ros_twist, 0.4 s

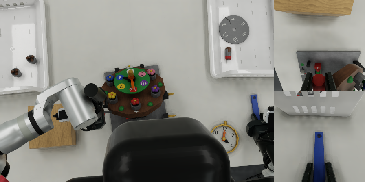R 223 -440 15, 77 1 -64, 1 -100 0, 20. L 263 128 152, 0 -10 -100, 100 8 -1, 20. Camera 134 10 1181, 18 -1 -98, -7 -100 0

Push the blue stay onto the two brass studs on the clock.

right_twist: {linear: {x: 0.007, y: 0.040, z: 0.082}, angular: {x: 0.13, y: 0.28, z: -0.28}}
right_gripper: {position: 0.000}
left_twist: {linear: {x: 0.000, y: 0.000, z: 0.000}, angular: {x: 0.00, y: 0.00, z: 0.00}}
left_gripper: {position: 0.000}
